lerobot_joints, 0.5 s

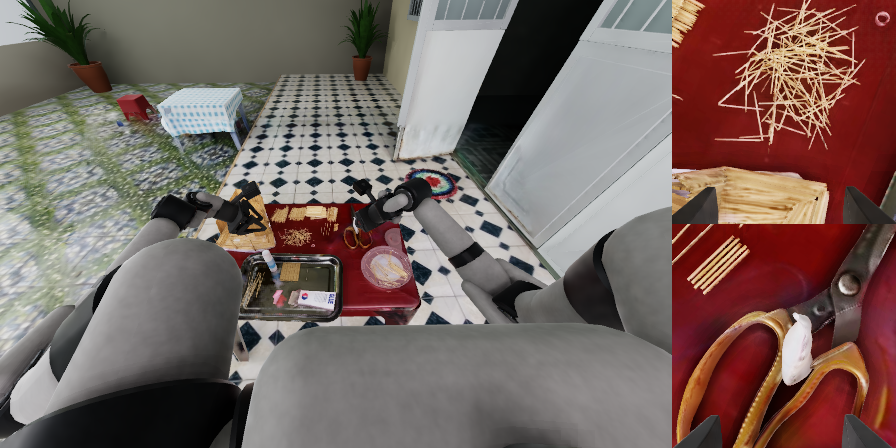R joints -13 20 -26 -116 29 75 4, 542 -33 89, 46 33 -82, 57 -82 -1, 41. L joints 3 54 11 -113 8 26 -73, 521 286 106, 29 -60 -75, -90 -43 0, 44. Torso joints 346. Base. Camera 65 61 580, 69 -1 -72, -1 -100 0
{"right_j1.pos": -13.2, "right_j2.pos": 19.7, "right_j3.pos": -26.3, "right_j4.pos": -115.5, "right_j5.pos": 29.3, "right_j6.pos": 75.1, "right_j7.pos": 4.1, "right_grip.pos": 46, "left_j1.pos": 3.1, "left_j2.pos": 54.4, "left_j3.pos": 10.8, "left_j4.pos": -113.1, "left_j5.pos": 7.9, "left_j6.pos": 26.0, "left_j7.pos": -73.0, "left_grip.pos": 49, "t1.pos": 345.9, "forward.pos": 0.0, "left.pos": 0.0, "turn_left.pos": 0.0}

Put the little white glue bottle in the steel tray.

{"right_j1.pos": -12.5, "right_j2.pos": 17.5, "right_j3.pos": -25.4, "right_j4.pos": -113.1, "right_j5.pos": 23.6, "right_j6.pos": 74.4, "right_j7.pos": 0.8, "right_grip.pos": 47, "left_j1.pos": 3.1, "left_j2.pos": 54.4, "left_j3.pos": 10.8, "left_j4.pos": -113.1, "left_j5.pos": 7.9, "left_j6.pos": 26.0, "left_j7.pos": -73.0, "left_grip.pos": 50, "t1.pos": 345.9, "forward.pos": 0.0, "left.pos": 0.0, "turn_left.pos": 0.0}
